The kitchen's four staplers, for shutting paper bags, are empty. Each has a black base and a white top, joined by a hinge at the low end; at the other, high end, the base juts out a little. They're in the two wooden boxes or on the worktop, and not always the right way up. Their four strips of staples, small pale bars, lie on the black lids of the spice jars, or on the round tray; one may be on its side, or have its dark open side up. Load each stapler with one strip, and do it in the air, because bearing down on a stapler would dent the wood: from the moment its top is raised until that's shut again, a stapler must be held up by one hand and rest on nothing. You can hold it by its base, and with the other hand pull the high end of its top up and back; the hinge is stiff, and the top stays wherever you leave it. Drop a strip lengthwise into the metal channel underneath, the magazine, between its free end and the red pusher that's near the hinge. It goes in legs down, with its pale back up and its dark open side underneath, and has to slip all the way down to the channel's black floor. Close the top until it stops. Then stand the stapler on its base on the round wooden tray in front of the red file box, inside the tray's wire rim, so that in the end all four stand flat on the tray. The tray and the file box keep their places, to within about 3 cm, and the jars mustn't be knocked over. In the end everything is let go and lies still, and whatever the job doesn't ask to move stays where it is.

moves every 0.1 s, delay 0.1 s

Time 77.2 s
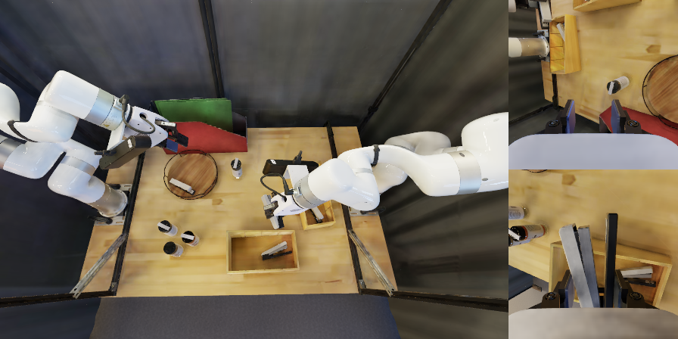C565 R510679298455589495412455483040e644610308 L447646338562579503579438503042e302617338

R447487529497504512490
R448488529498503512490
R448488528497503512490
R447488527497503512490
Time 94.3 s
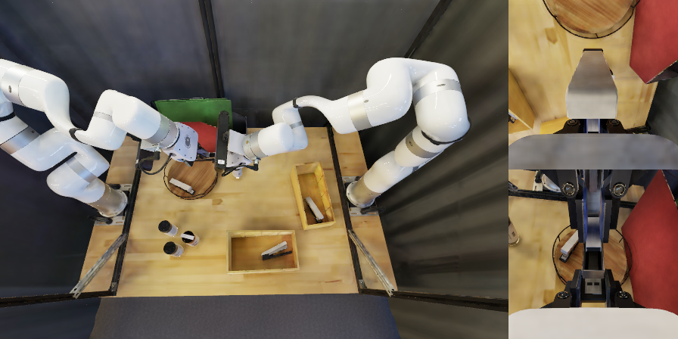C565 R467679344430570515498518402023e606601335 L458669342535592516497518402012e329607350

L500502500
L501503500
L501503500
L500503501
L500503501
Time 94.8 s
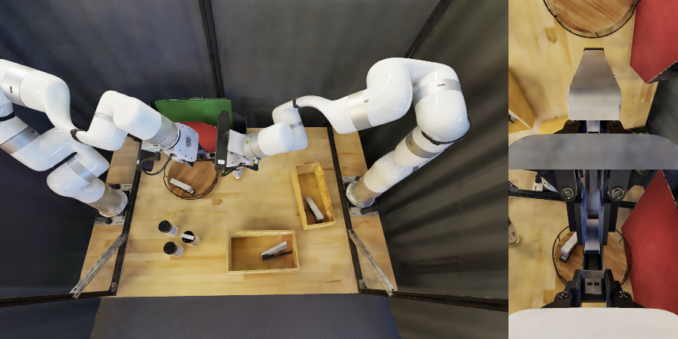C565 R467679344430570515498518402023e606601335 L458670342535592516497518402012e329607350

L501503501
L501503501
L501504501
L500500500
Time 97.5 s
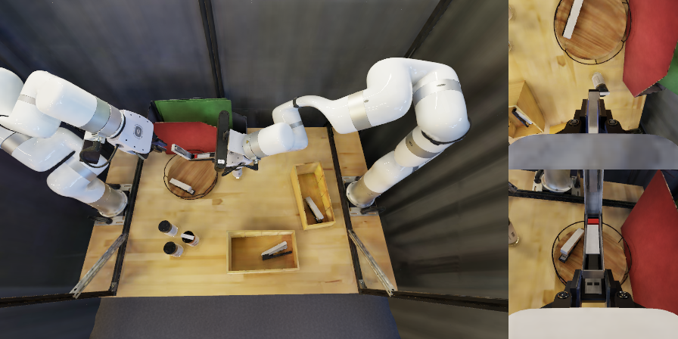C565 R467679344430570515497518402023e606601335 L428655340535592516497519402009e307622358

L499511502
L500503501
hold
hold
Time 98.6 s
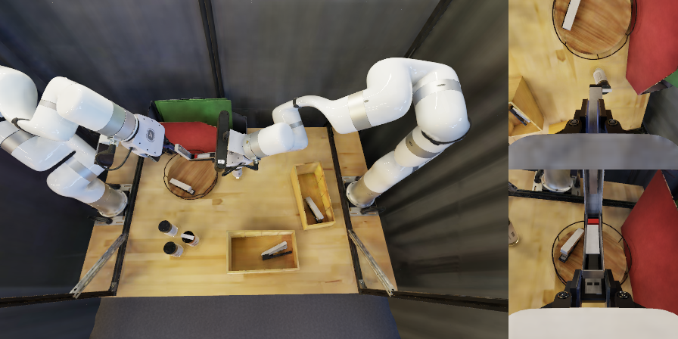C565 R467679344430570515497519402023e606601335 L440657340536592515497517402009e315617356

L542506501
L536516504
L530521505
L519520505
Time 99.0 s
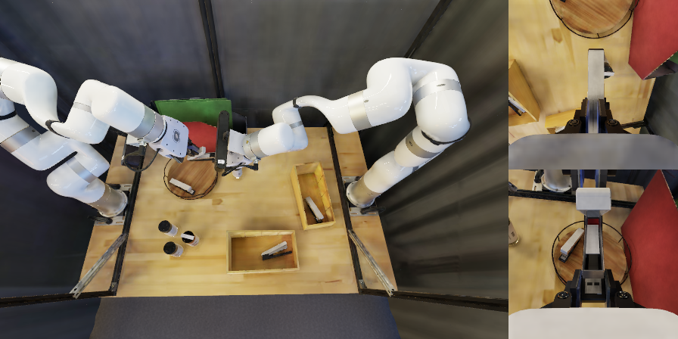C565 R467679344430570515497518402023e606601335 L456662340536592515497517402009e327609352

L512516504
L507511503
L505510502
L502506501
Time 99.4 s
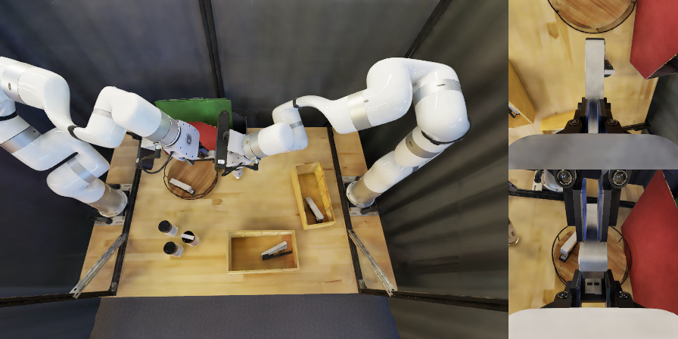C565 R467680344430570515497518402023e606601335 L460666342536592515498517402009e331607350

R499498500 L499504501
R498497500 L496499500501500501519
R498497500 L494495499501500501519
R499498500 L494496499500500500520
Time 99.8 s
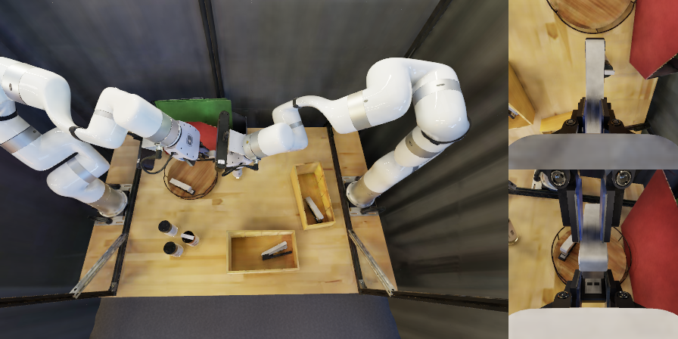C565 R467679344430570515497518402023e606601335 L459666341535592516498518402024e331607350

L494498499500500499510
R501503500 L494502499500500501508
R501503500 L495503499500500503500
L497506501500499508500
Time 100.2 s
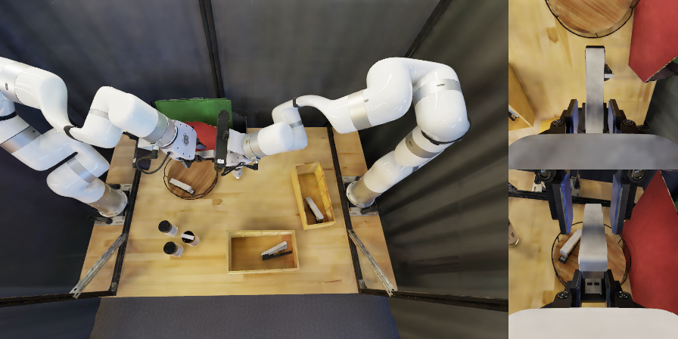C565 R467679344430570515497519402023e606601335 L457666341533593516498518402036e331607350

L499509502500498512500
L504516504501498508500
L507522506501499503500
L504523505
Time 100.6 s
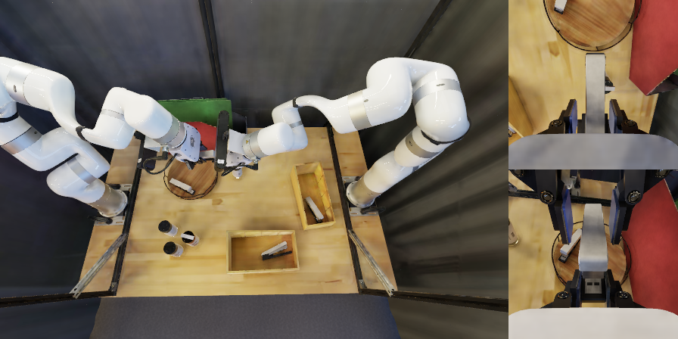C565 R467679344430570515497519402023e606601335 L458672343523596517497518402037e336604347

L502519504
L500511502500500500464
L499504500500500500463
L500500499500500500476
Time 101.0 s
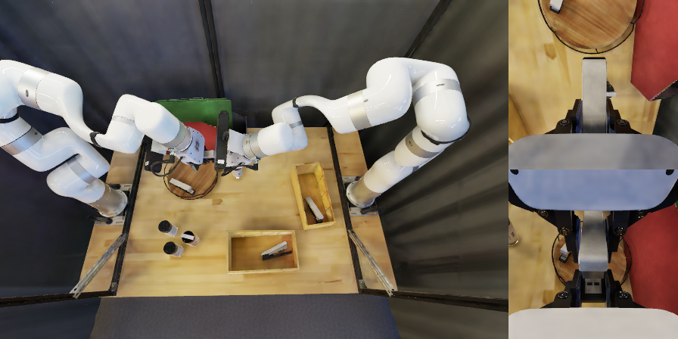C565 R467679344430570515498518402023e606601335 L458677344522596517497518402023e338604346

L500500499500500500479
L500500500500500501479
L500500500500500501478
hold
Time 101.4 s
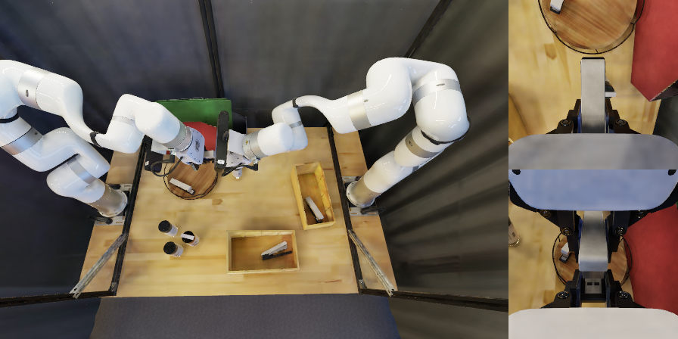C565 R467679344430570515498518402023e606601335 L458677344522596517497518402023e338604346

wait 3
R500499500500500500539
R500499500500500500539
R500500500500500500532
R500501500500500500513
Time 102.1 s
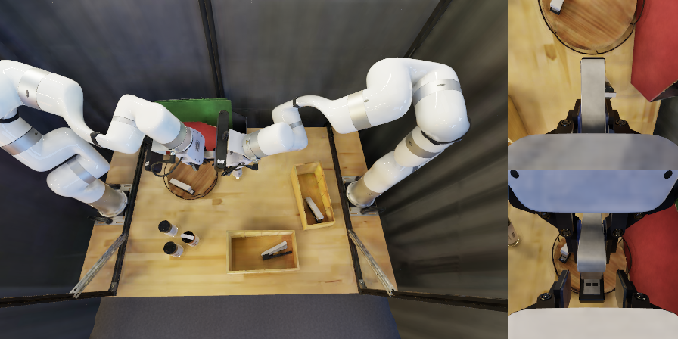C565 R467679344430570515498519402058e606601335 L458677344521596517497518402023e339604346

hold
hold
hold
hold
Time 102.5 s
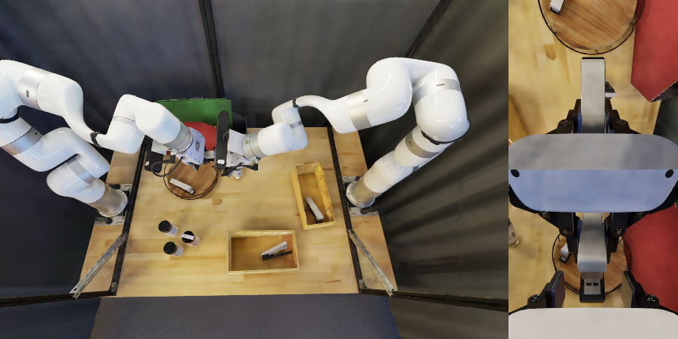C565 R467679344430570515498519402060e608601332 L458677344521596517497518402023e337604347

R508492498 L489502500
R516484496 L479505501
R531477489501499499500 L467514502498505502490
R541472487500500498500 L459523504497509504490
R539487477500501494500 L458535507494515508490
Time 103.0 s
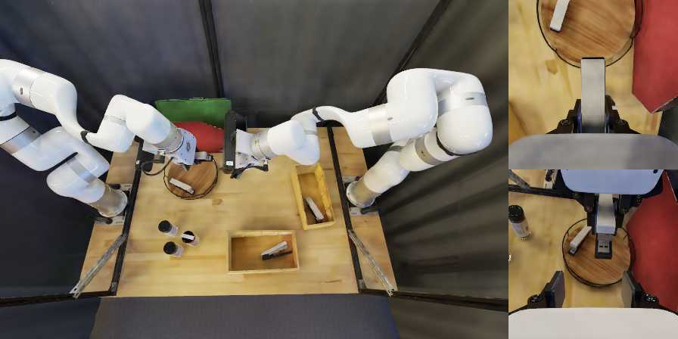C565 R478671338432572513500517402060e619601323 L446683345519597515490517402023e330608352

R535507461500498489500 L460544508493521512490
R532518449499495487500 L463549511493518513490
R530520449499496487500 L467551510493517512490
R529521448499496487500 L477556507495511508490
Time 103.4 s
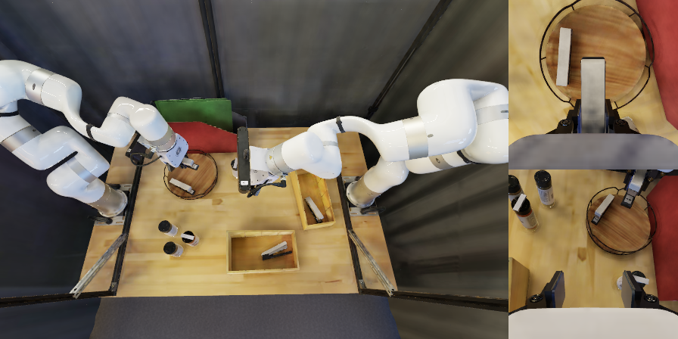C565 R493678319447584509507515401060e630603319 L430703349504600502458503409023e325613359

R529520447499495488500 L486559504497505504490
R529520447499496488500 L489554501499502504490
R530521447499496487500 L492547501
R529521447499495487500 L495540502
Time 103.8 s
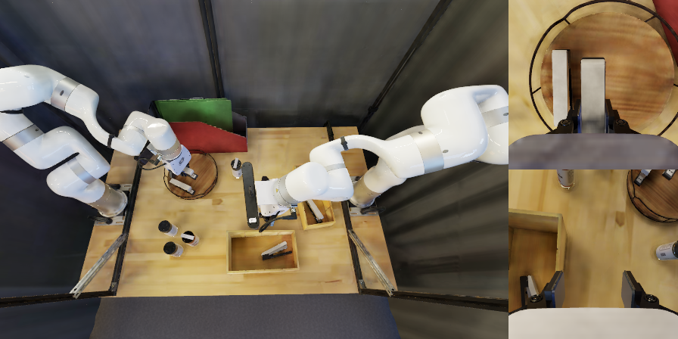C565 R507687297464593505514511402060e629603319 L428724350502600499453500412023e332612360

R529522447498495487500 L494536502
R528530450498495487500 L495528502
R526537455499496488500 L495521503
R518550470499497492500 L497515503
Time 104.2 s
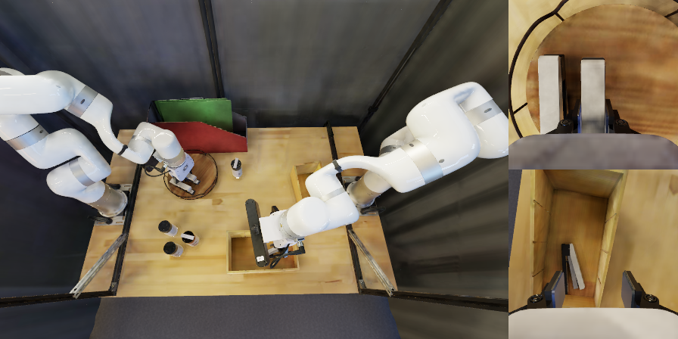C565 R518699277482598502521506402060e619602323 L428736350500600499454500411023e341609358

R510560483499497496500 L497512502
R509563495500499496500 L498506502500500500514
R508559497499499496500 L498502502500500500508
R506544499499500497500 L500500500500500500506
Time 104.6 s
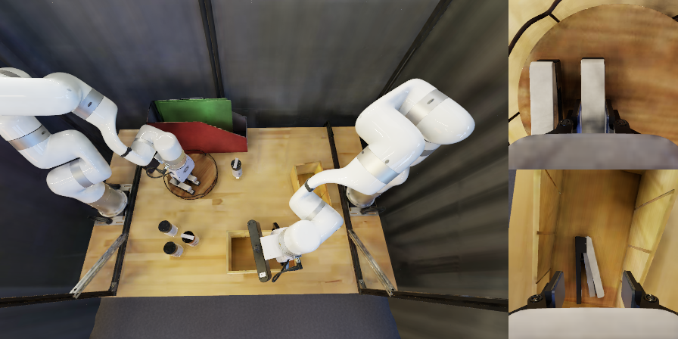C565 R520723272483599501524505403060e600603330 L427738350500600499454500411030e344608358

R504531502
R500514501
R501504501
hold
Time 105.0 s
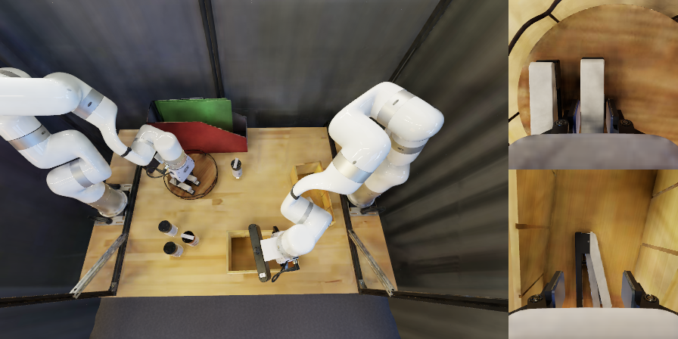C565 R521730273486599501523504403060e590606332 L427738350500600499454500411030e344608358

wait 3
R500510500
R500520500
R501524502
R500522502
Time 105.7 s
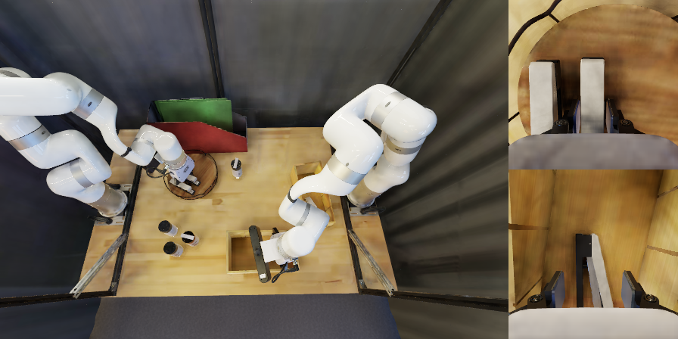C565 R521736272485599501523505403060e586608332 L427738350500600499454499411030e344608358

R500513501
R500504501
hold
hold
